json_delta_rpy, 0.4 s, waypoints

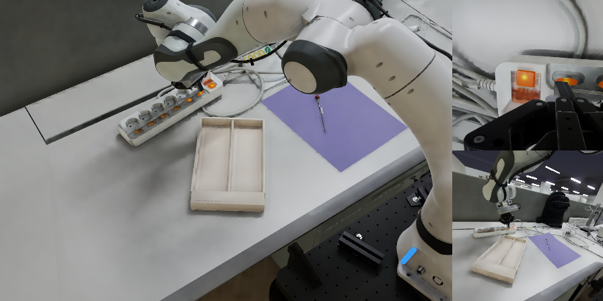R 732 131 65, 3 -29 -96, -8 95 -29, 0. Camera -228 680 1115, 53 -35 -77, -56 -83 0

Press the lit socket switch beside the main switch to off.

{"arm": {"position": {"x": -5.7, "y": -6.2, "z": 8.7}, "rotation": {"roll": 0.9, "pitch": 0.8, "yaw": 1.3}}}
